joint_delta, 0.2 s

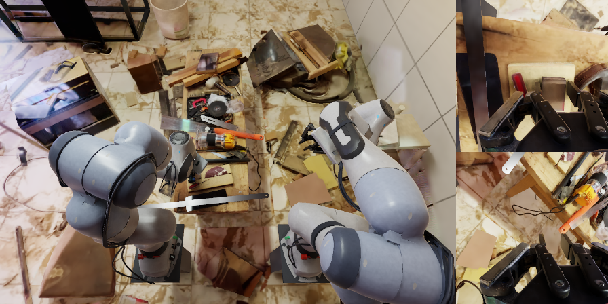R joints -15 -40 -1 -162 32 121 11, 339 -296 251, 16 44 -88, 65 63 43, 30. L joints 1 -5 -27 -170 -12 166 65, 297 183 34, 0 0 -100, 98 20 0, 45. Camera -164 11 1118, 48 0 -88, 0 -100 0

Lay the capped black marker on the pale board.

R500500500500500500500501 L490469504498474472513505
